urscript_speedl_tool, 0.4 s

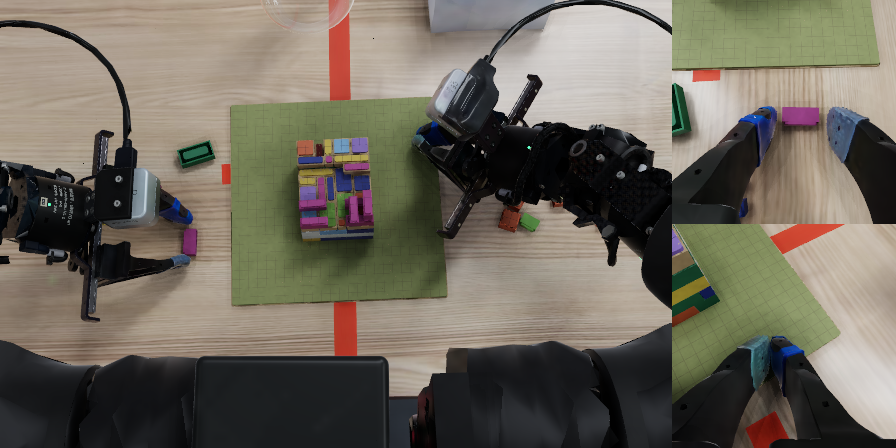R 67 836 335, -68 62 40, 51 0 86, 0. L -149 836 239, 77 63 -1, 0 -1 -100, 33. Camera 849, -1 96 29, 100 1 0

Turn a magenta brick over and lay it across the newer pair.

speedl(in_tool([0.000, 0.000, 0.000, 0.00, 0.00, 0.00]), a=5) # right
rq_move(255) # right
speedl(in_tool([-0.001, 0.001, 0.000, 0.02, 0.01, -0.01]), a=5) # left
rq_move(219) # left
